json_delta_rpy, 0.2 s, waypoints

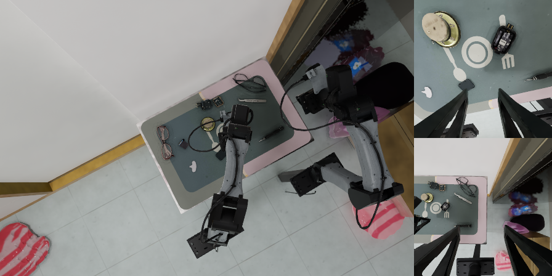R 275 -273 250, 47 1 -88, 0 -100 -1, 75. L 275 1 73, 3 -2 -100, -30 -95 1, 51. Camera 193 158 1288, 11 -7 -99, -50 -86 0

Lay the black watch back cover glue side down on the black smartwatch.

{"right": {"position": {"x": 0.7, "y": -0.5, "z": 0.3}, "rotation": {"roll": 0.1, "pitch": 0.1, "yaw": -0.4}}, "left": {"position": {"x": -43.9, "y": 61.0, "z": -0.2}, "rotation": {"roll": -0.7, "pitch": 1.3, "yaw": 29.2}, "grip": 0.53}}
